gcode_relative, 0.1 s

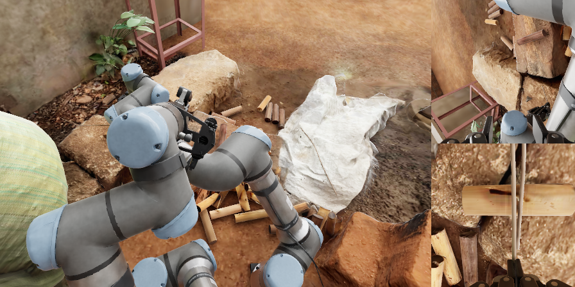R 621 277 200, -1 -5 -100, 99 -13 0, 4. L 316 91 628, 73 -10 -68, -59 40 -70, 46. Camera -103 31 1100, 57 -4 -82, -3 -100 3

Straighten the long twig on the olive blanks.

T1 G91 G1 X0.0 Y-0.1 Z-0.9 A0.0 B0.0 C0.0 S0.2
T2 G91 G1 X0.0 Y0.0 Z0.0 A0.0 B0.0 C0.0 S46.8
